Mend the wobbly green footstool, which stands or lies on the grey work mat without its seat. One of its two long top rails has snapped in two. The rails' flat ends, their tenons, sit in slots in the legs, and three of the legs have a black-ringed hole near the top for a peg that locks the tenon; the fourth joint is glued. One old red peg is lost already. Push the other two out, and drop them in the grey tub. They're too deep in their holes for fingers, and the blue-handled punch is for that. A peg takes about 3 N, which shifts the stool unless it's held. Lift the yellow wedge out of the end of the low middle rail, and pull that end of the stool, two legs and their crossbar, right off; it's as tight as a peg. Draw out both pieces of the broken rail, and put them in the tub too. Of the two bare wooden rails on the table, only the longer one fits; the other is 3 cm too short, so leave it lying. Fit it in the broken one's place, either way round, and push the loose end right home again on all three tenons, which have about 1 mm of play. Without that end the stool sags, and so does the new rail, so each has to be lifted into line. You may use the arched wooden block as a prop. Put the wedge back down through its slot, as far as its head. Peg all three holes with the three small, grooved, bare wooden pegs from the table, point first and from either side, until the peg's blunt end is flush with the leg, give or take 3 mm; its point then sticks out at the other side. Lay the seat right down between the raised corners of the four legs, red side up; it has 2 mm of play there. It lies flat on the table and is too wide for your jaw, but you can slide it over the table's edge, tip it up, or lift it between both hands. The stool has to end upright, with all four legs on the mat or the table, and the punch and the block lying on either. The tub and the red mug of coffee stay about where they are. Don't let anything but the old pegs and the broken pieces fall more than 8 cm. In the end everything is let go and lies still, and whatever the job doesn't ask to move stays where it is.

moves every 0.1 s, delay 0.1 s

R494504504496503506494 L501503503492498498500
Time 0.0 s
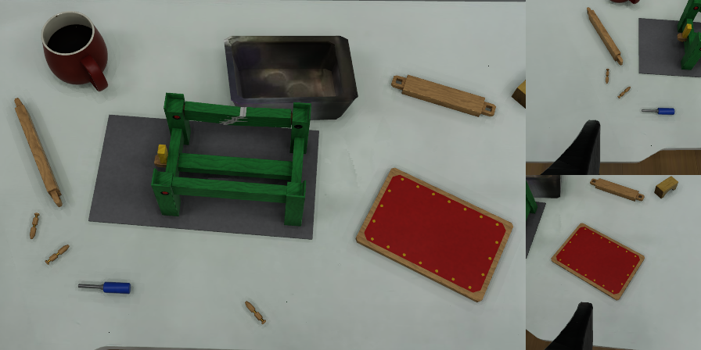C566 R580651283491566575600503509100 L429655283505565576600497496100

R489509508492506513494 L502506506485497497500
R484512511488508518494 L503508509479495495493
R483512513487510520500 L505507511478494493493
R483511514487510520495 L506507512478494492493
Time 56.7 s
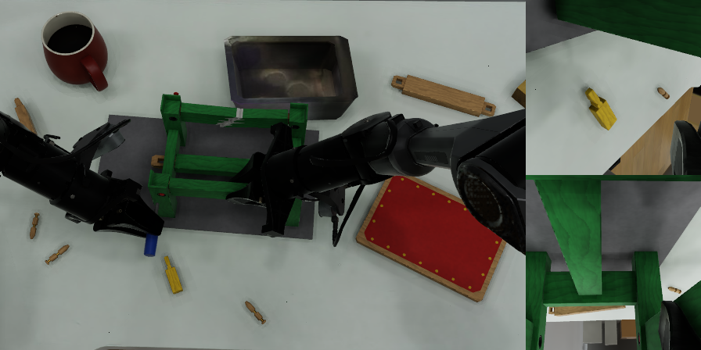C566 R490718342430571506491500400014 L467717328573566480566425493013

L501503500
L500502500
L500502500
L500502500
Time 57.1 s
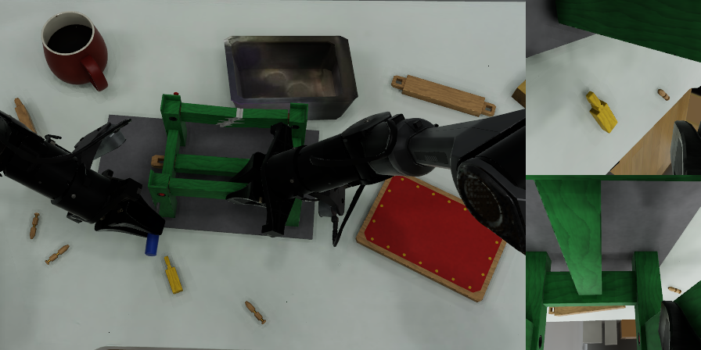C566 R490718342430571506491500400014 L467717328573565480565425493013

hold
hold
hold
hold
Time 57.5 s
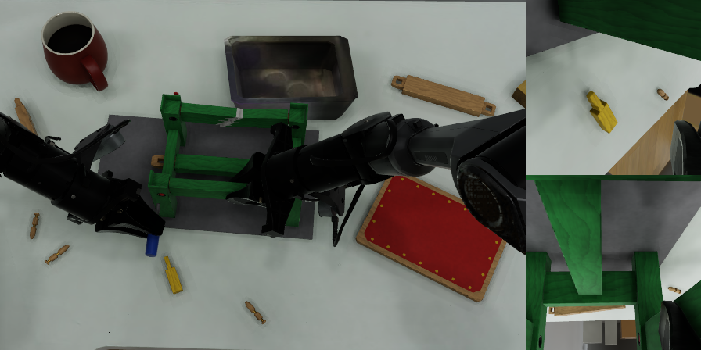C566 R490718342430571506491500400014 L467718328574565480565424494013

hold
L502500502
L503500504
L504500506
L504500507
L504500504
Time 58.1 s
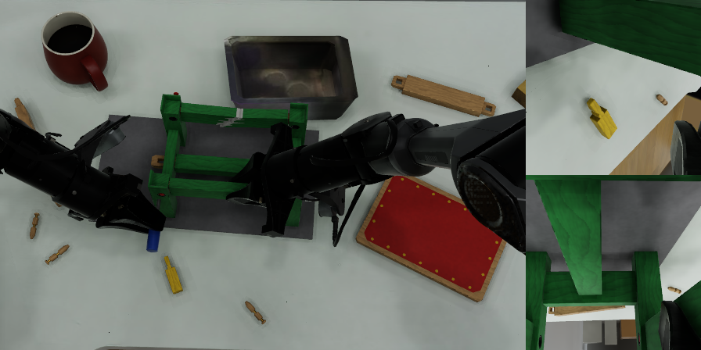C566 R490718342430571506491500400014 L467718330574564480565424495013

L503500501
L503500499
L502500498
L502500498
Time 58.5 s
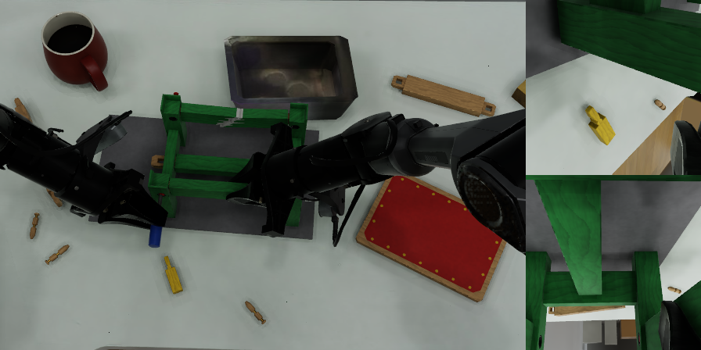C566 R490718342430571506491500400014 L468718331574564481565424495013

L502500498
hold
hold
hold
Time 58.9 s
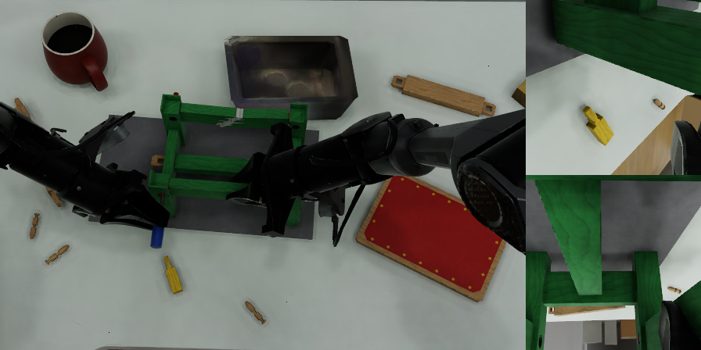C566 R490718342430571506491500400014 L469718331574564480565424495013

hold
L498500500
L496501500
L497501500
L497500501
L497500501
